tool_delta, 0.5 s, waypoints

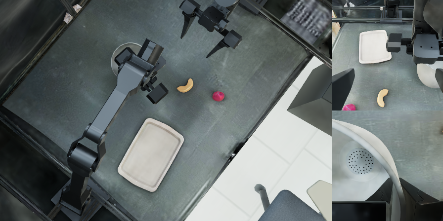R -77 1291 245, 4 98 18, 67 10 -74, 4. L 80 1116 301, -52 53 -67, -78 1 62, 86. Camera 1410, 0 99 10, 100 0 0

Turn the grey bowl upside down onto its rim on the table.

R500520455501573492496 L482541535489540502501
